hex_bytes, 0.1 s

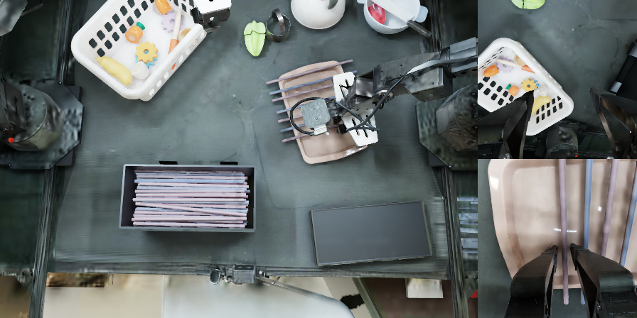R 194 820 246, -16 99 -4, -26 0 96, 12. L -70 558 367, 0 100 1, 26 1 -97, 61. Camera 838, -3 98 21, 100 3 0

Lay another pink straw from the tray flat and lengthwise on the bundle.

7F27FD8097FD7EF80BCC980080080080080080001F
